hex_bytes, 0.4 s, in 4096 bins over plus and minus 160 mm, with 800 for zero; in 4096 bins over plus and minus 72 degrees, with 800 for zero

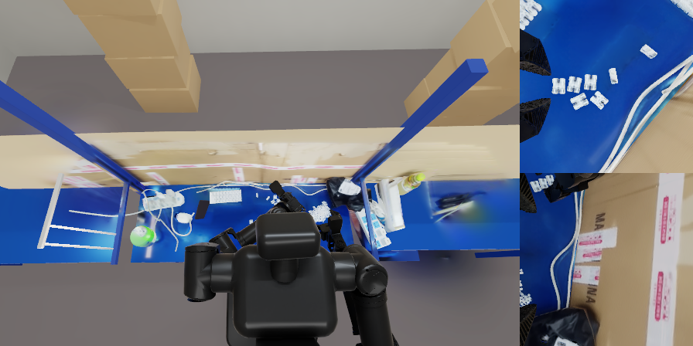R 271 1207 254, -14 59 79, 98 1 17, 95. L 104 1341 298, -13 98 16, 78 0 63, 28. Camera 1390, -1 94 34, 100 1 0

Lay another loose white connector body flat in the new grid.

8008008008008008000008067EA83B8048477FCB33
